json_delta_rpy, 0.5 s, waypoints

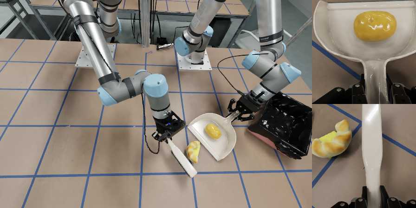R 651 120 92, 34 24 -91, 58 -81 0, 22. L 533 470 80, 24 -32 -92, -80 -59 0, 30. Camera 814 24 705, -50 6 -86, 2 100 6

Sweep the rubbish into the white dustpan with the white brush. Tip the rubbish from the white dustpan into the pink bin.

{"right": {"position": {"x": -38.5, "y": 52.6, "z": -21.8}, "grip": 0.00}, "left": {"position": {"x": -0.9, "y": 0.1, "z": -6.0}, "rotation": {"roll": -0.1, "pitch": 0.0, "yaw": 0.0}, "grip": 0.00}}
